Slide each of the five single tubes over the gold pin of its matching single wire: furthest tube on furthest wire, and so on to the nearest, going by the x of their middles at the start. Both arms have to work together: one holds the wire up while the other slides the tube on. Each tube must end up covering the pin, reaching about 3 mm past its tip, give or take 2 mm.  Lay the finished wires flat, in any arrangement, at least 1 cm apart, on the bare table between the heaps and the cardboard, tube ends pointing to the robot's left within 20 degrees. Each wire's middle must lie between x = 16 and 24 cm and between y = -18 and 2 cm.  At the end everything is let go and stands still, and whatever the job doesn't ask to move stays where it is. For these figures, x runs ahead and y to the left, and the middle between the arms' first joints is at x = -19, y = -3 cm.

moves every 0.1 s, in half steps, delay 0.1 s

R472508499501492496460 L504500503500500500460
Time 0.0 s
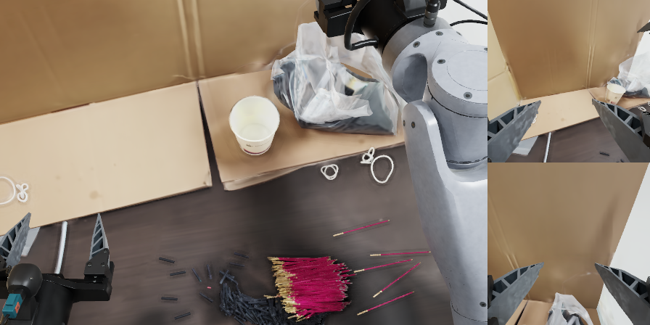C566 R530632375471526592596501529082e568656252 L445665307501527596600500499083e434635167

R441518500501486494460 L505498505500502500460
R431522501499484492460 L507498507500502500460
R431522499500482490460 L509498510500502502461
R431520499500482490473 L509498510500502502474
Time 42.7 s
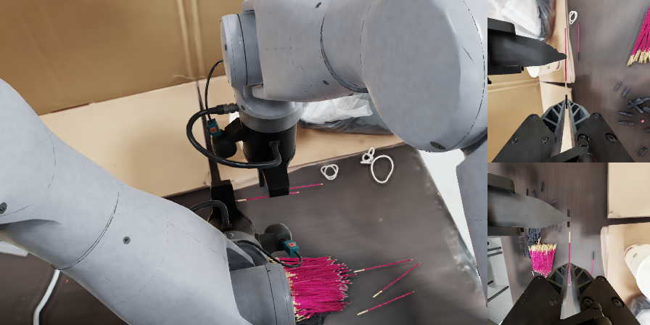C566 R508689322505596471485529594001e534569299 L490689319488571570512571430004e449583288

hold
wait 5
L502500500
L504500503
L506500503
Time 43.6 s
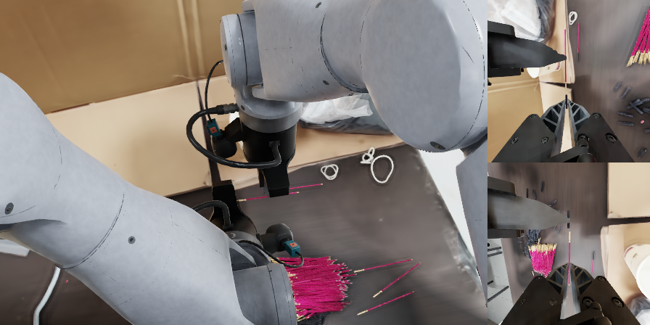C566 R508689322505596471485529594001e534569299 L490689320488571570512571430004e450583288

L506502501
L506502499
L506502499
L506502499
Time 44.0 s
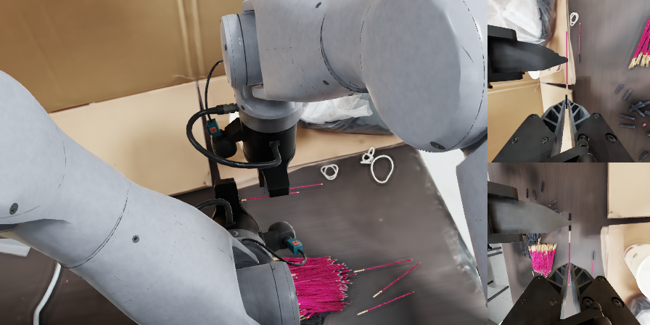C566 R508689322505596471485529594001e534569299 L491689320488570570512571431004e451583288

L504502499
L507502497
L507502497
L507500497
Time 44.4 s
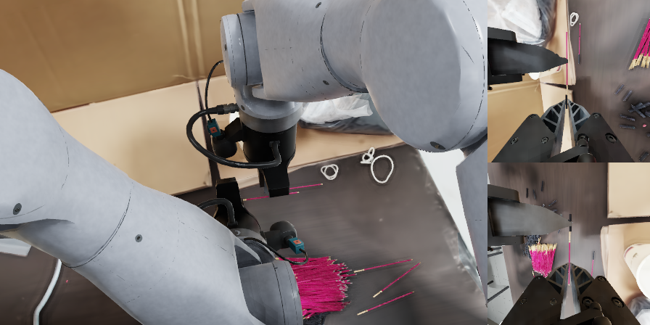C566 R509689322505596471485529594001e534569299 L491689321488570570512571431004e451583288

L507500497
L506500499
L506500499
L506500499
L506500499
L504500499
L504500499
L504500499
hold
L494500497
L487500496
L480500497
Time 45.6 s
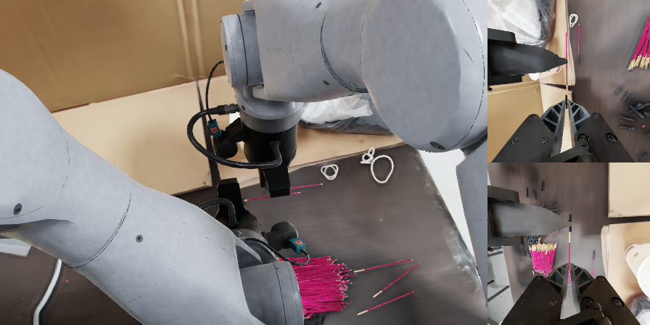C566 R509689322505596471485529594000e534569299 L491689320489570570512571430004e450583288

L476500496
L474502496
R504500503 L472502497
R504500501 L478500500
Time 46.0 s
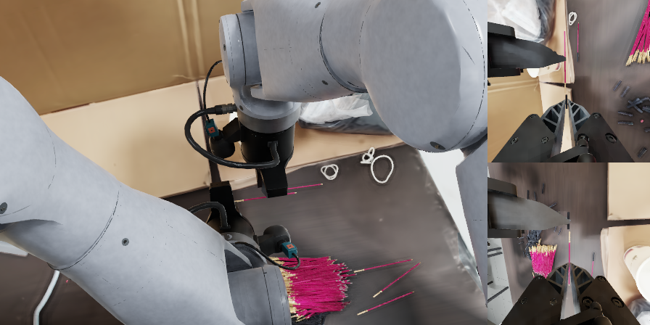C566 R508689322505596471485529594000e534569299 L489689319490571570512571430004e449583288

L484500501
L488500502
L493500503
L497500504
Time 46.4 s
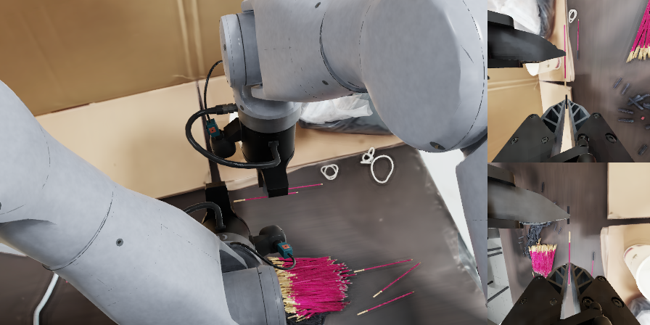C566 R508689322505596471485529594000e534569299 L488689319489571570512571430004e448582288

L503500505
L506500503
hold
hold
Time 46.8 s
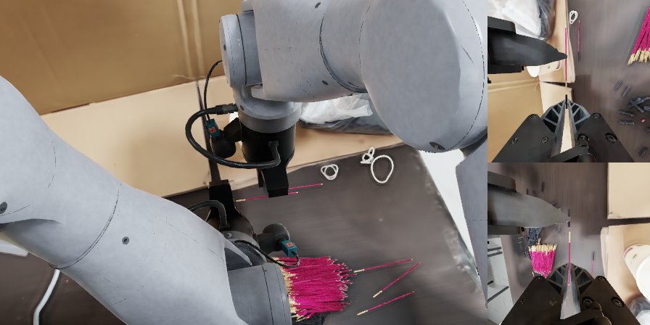C566 R508689322505596471485529594000e534569299 L489689320489571570512571430004e449582288

L494502501
L494502501
L496500501
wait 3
L502500500
L504500501
L506500501
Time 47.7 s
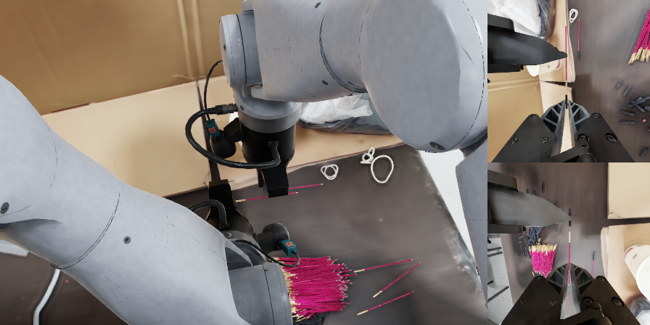C566 R508689322505596471485529594000e534569299 L489689320488571570512571430004e449583288

L508500499
L510502500
L510502500
L508500499
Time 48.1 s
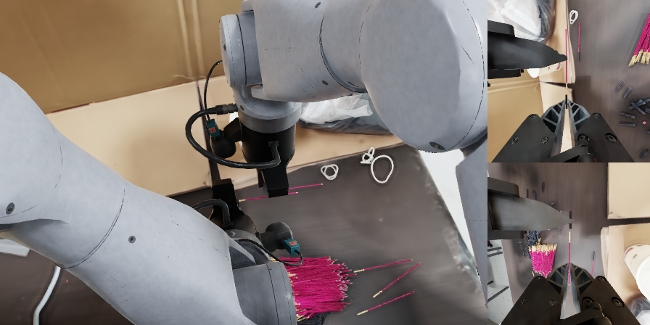C566 R508689322505596471485529594000e534569299 L490689320488571570512571430004e450583288

L508500499
L508500499
L506500499
L506500499
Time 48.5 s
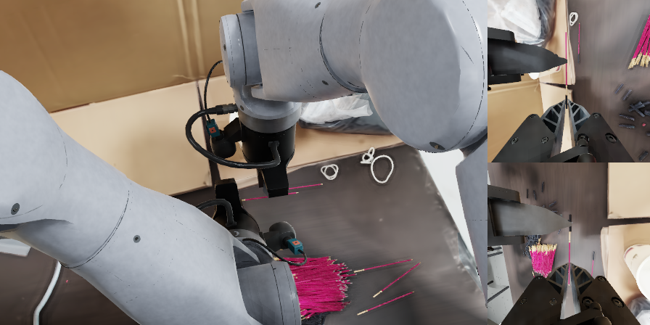C566 R508689322505596471485529594001e534569299 L491689320488571570512571430004e451583288

L506500499
L504500499
hold
hold
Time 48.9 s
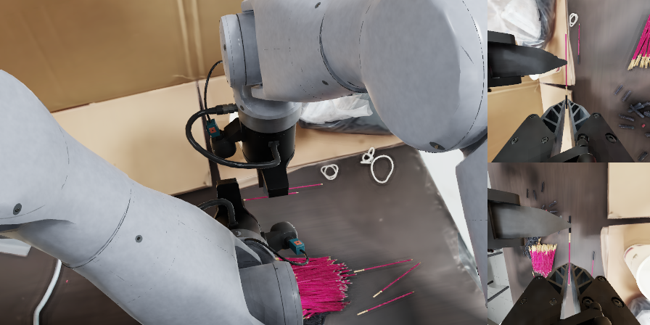C566 R508689322505596471485529594001e534569299 L491689320488571570512571430004e451583288

hold
L508500499
L514500500
L516500503
L516500503
L512500502
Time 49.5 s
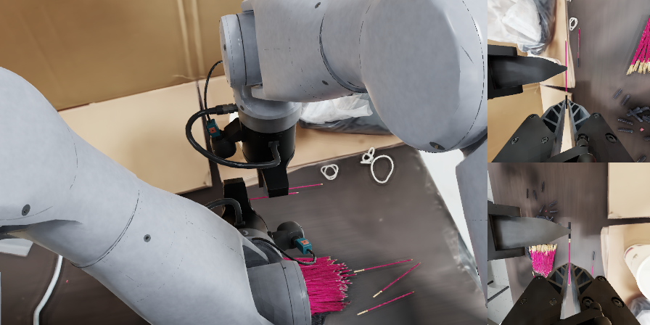C566 R508689322505596471485529594000e534569299 L494689321488571570512571430004e453584288

L510502502
L510502502
L508500499
L506500499
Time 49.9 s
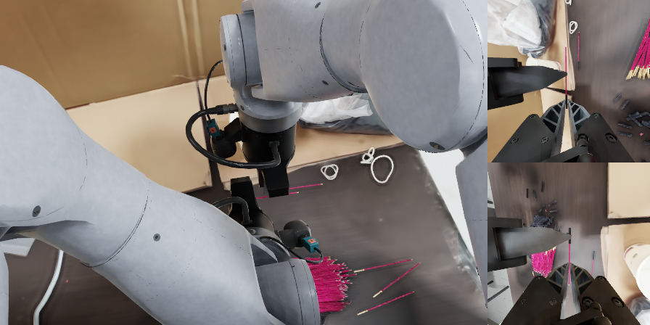C566 R508689322505596471485529594001e534569299 L496689321488571570512571430004e454584288

hold
hold
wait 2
L502500500500500500514
L502500500500500500509
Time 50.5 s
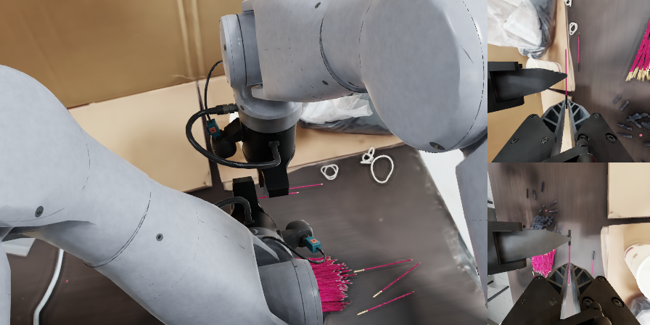C566 R508689322505596471485529594001e534569299 L496689321488571570512571430006e454585288

L500500500500500500505
hold
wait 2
L495494495
L492488488
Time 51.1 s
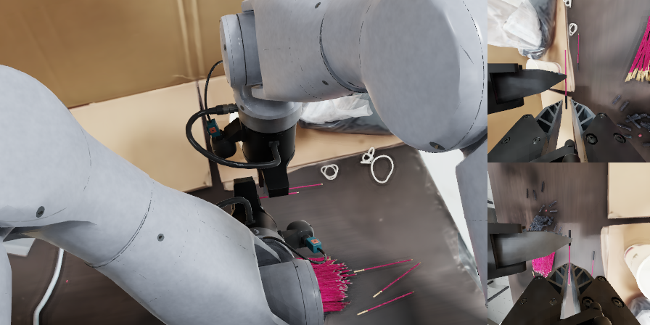C566 R508689322505596471485529594001e534569299 L496689320488571570511571430013e453584288

R519506507506500501500 L474490486
R538514514510500502500 L460494485
R541534523520502503500 L452500482490502500500
R532554530530502505500 L455500478480506499500
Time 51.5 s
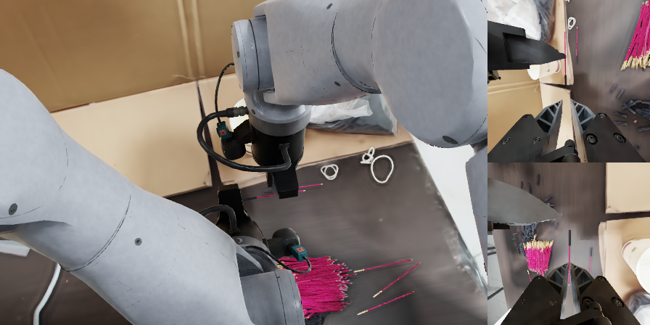C566 R512693326503598481484519597001e536569299 L490689316489573567511568428013e449581287

R520564513530500505500 L457498479478506498500
R513568504528500503500 L458500475476506500500e464452484
R509558495514502500500 L462504473476506500500e470456483
R508548491 L463502476478506500500
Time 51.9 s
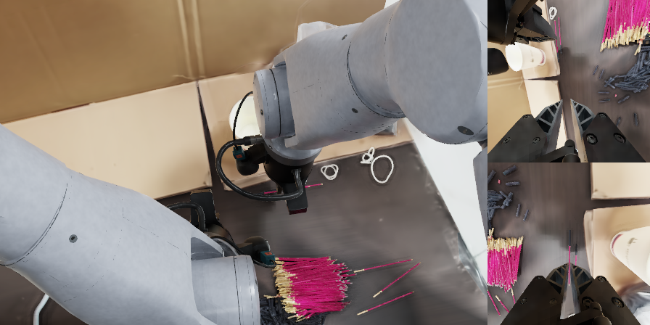C566 R514705329500600500484500599001e538572300 L482690310493585553507553416013e440573285

R504534499 L466506472476506498500
R504522499 L468508470476506498500
R504510501 L468510470478504500500
R504504501 L471512469476506500500
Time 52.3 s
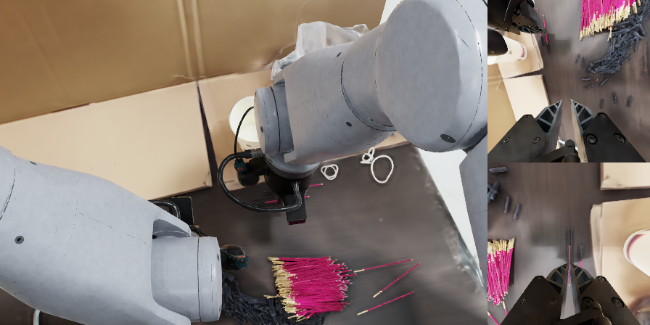C566 R515710329500600500485500599001e537576301 L476692303496593537503537407013e436567282

R504502501502498500514 L475516469476506498500
R504502501502498500509 L474518475478504500500
R511484496500500498505 L478522474476506500500
R515466494 L482524475476506498500
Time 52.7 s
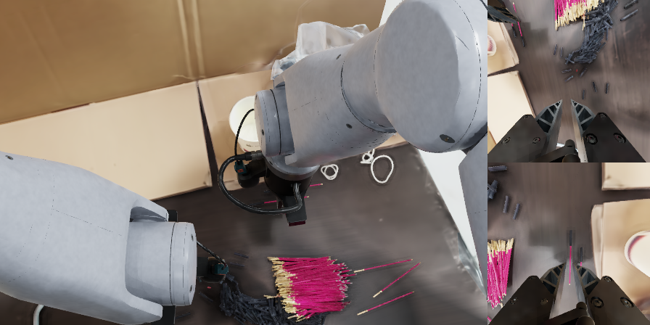C566 R515709328500600500484500599009e538574301 L472696296499598518498518402013e434566281

R531458483 L485526481480506499500
R547460473500498500500 L488530484482506501500
R547466473 L492526487484504501500
R549476472 L497522491490502500500
